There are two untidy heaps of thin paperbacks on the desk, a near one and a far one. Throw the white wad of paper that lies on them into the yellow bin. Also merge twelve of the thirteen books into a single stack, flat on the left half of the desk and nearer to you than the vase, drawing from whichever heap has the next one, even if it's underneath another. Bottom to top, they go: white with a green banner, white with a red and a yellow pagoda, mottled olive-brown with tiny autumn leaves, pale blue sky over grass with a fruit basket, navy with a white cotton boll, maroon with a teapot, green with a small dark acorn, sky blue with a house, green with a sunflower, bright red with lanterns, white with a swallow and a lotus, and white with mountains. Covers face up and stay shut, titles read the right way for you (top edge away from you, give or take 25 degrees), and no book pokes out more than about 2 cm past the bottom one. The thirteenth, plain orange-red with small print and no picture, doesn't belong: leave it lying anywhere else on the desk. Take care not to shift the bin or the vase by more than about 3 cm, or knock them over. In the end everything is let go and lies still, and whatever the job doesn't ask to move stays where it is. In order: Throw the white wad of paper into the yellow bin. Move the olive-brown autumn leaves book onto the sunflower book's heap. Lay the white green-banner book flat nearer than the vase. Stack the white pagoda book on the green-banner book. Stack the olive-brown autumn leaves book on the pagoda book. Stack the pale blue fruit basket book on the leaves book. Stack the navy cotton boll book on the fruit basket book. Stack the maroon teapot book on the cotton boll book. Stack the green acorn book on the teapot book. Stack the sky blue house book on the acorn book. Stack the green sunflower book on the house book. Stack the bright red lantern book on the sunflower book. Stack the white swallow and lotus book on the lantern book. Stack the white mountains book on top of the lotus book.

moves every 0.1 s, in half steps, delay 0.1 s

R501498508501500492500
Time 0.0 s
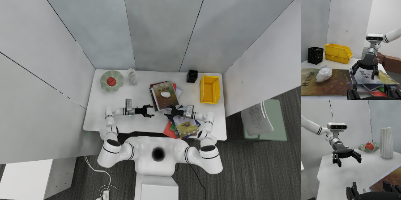C573 R534798325408530525530514594062e588743267 L510792322597522507511484402062e443742276

R502498518500502484500
R499496526503504470500
R499498534502504460500
R499494546503504451500
R503494552504504443500e486502497
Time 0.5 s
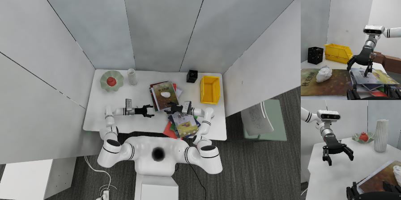C573 R536797331417548528535506594062e581746262 L510792322597522507511484402062e443742276

R502488558506504443500e499496512
R510488561506506443500
R515488565508504439500
R505482564508502441500
R504484556505502447500e495460573
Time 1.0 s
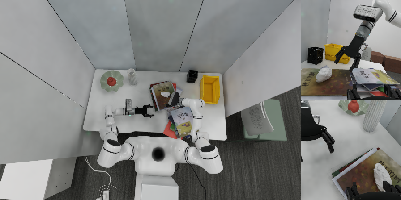C573 R538795346458584533538483591062e577744270 L510792322597522507511484402062e443742276

R501484552505502451500e498452577
R515486545506502463500
R507486531506500475500
R504494516501500486500
R499494510501500492500e515476527
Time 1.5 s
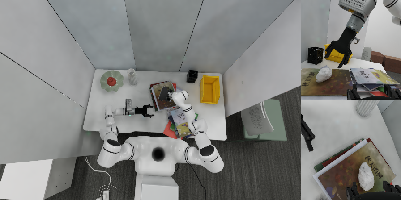C573 R538793355487592536532470590062e574736283 L510792322597522507511484402062e443742276

R503498506e522484518
R509496507
R504498504
hold
hold
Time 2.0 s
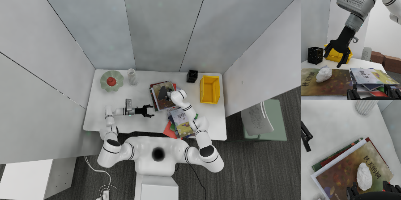C573 R539793356489593536531469590062e576733286 L510792322597522507511484402062e443742276

R497522508500496498500
R493546515500494498500
R492556517
R490554519e505488512
R492544519e510484517
R498532522
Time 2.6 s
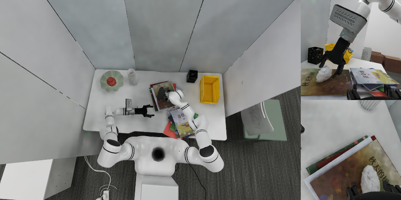C573 R537804359489593535529469591062e575732286 L510792322597522507511484402062e443742276

R499516514
R496504502
R496500500
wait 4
R498500498500498500494
R498500498500500500494
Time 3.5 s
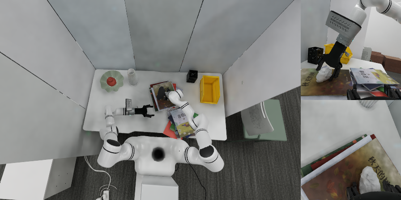C573 R537808362489593536529468590061e575731288 L510792322597522507511484402062e443742276

R498500500500500500488
R500500500500500500488
R500500500500500500488
R500500500500500500488
R500500500500500500488
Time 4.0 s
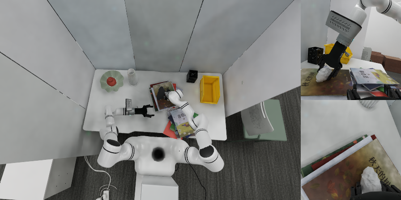C573 R537808362489593536528468591043e575731288 L510792322597522507511484402062e443742276

R500500500500500500488
R500500500500500500488
R500500500500500500494
R500500500500500500494
R500500500500500500494
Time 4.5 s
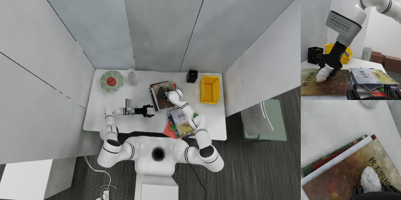C573 R537808362489593536528468591037e575731288 L510792322597522507511484402062e443742276

R500500500500500500504
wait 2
R506476499
R510452499
R535424504502500498500
R557408502
R591418509503500492500e566468513
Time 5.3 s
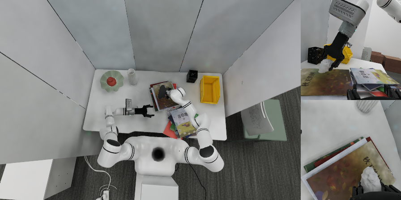C573 R538799361489593536527468591037e578729289 L510792322597522507511484402062e443742276

R617438508503500486500e573470507
R636458510504500483500
R636468512505500485500
R640476508503500486500
R638474510505500485500
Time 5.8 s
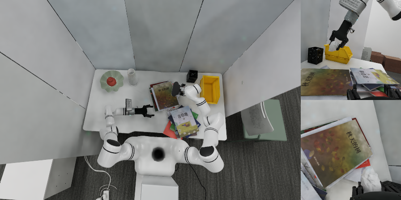C573 R568783364498592539521463590037e595723289 L510792322597522507511484402062e443742276

R638480508505500485500
R638484508503500488500
R640490508501502490500
R640492508503502492500
R640498508501502494500
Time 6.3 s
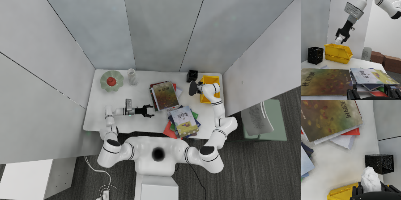C573 R601779367507591541514458590037e609718284 L510792322597522507511484402062e443742276

R639502506502504496500
R625524507502504496500e515492490
R615550506502502496500e502500500
R566592499
R522612502
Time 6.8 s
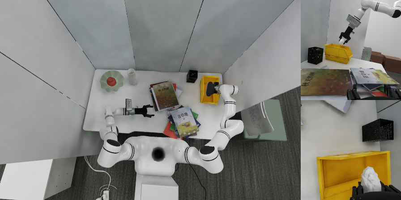C573 R632786368511590542512457589037e613715282 L510792322597522507511484402062e443742276

R496610500
R494592501
R491554507
R492530505
R495510507
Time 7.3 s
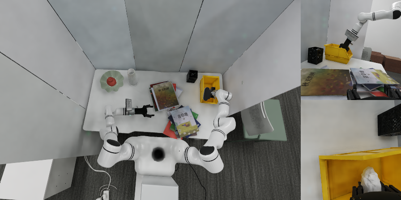C573 R634808368511590542512457589037e606719285 L510792322597522507511484402062e443742276

R496502502
hold
hold
hold
hold
R502500500500500500516 L500500500500500500460
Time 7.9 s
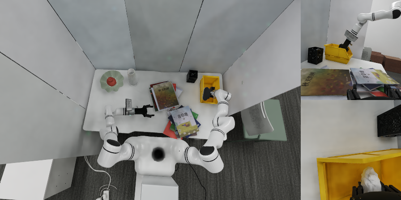C573 R633809369511590543512456589037e605718286 L510792322597522507511484402062e443742276

R502502500500500500516 L500500500500500500460
R502500500500500500511 L500500500500500500465
R498498504 L500500500500500500484
R498498504 L500500500500500500494
hold
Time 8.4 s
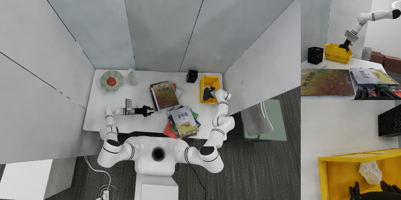C573 R633809368511590542512457589052e605718286 L510792322597522507511484402017e443742276

hold
hold
R500494500
R498492498 L500500502498498500500
R500476484 L503504512490490505500
